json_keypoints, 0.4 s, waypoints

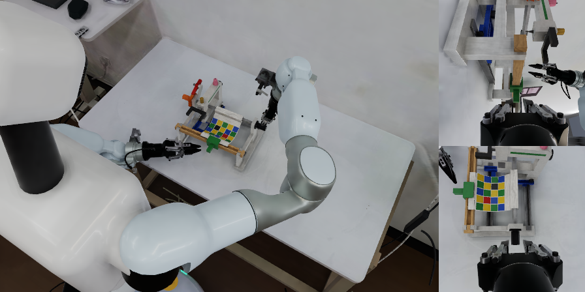R 632 -135 160, 8 27 -96, 99 7 10, 32. L 454 29 91, 55 -83 1, -1 0 100, 23. Camera -99 -422 1183, 46 30 -84, 52 -85 -2
{"right": {"points": [622.9, -166.8, 275.5, 606.6, -136.9, 157.5, 657.9, -133.0, 162.8]}, "left": {"points": [387.5, 128.4, 89.8, 453.9, 28.6, 112.6, 454.3, 28.4, 69.2]}}

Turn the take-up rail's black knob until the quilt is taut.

{"right": {"points": [626.1, -154.8, 229.3, 609.7, -124.8, 111.4, 660.9, -121.1, 116.5]}, "left": {"points": [387.7, 128.7, 89.8, 454.0, 28.9, 112.7, 454.4, 28.7, 68.7]}}
